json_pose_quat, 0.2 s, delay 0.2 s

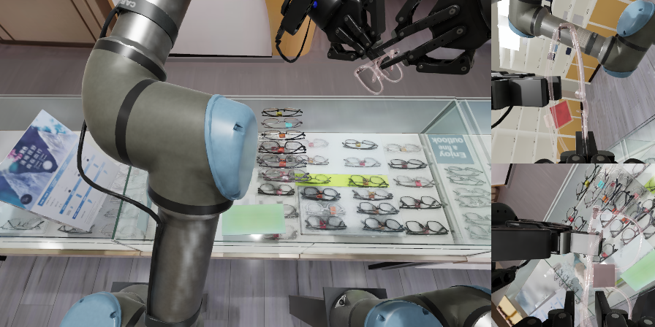R 396 -208 469, 24 54 -81, -67 -51 -54, 22. L 436 -227 425, -76 -61 -22, 2 32 -95, 3. Camera 70 -3 743, 45 2 -90, 2 -100 -1
{"right": {"position": [0.396, -0.208, 0.469], "rotation": [0.312, -0.868, 0.386, 0.000], "gripper": 0.022}, "left": {"position": [0.436, -0.227, 0.425], "rotation": [0.334, -0.253, -0.740, 0.526], "gripper": 0.003}}

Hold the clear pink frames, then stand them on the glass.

{"right": {"position": [0.391, -0.213, 0.476], "rotation": [0.435, -0.810, 0.389, -0.057], "gripper": 0.062}, "left": {"position": [0.441, -0.222, 0.419], "rotation": [0.333, -0.254, -0.740, 0.526], "gripper": 0.000}}
